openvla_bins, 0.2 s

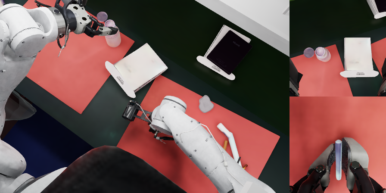R 34 97 1019, -17 17 97, 42 -88 22, 9. L -116 -234 758, 66 -36 66, 62 76 -19, 120. Camera 1029, 0 -24 -97

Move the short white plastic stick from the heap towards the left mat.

128 128 128 128 128 128 0 128 128 128 128 128 128 247
